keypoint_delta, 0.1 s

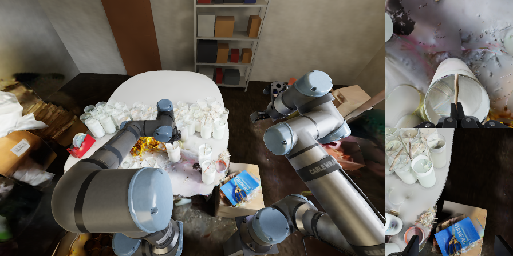R 313 506 509, -4 89 45, 100 0 9, 88. L -143 755 577, -2 100 7, -93 1 -36, 4. Camera 925, -2 73 68, 100 2 0

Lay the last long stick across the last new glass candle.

L499500500463501485538501514
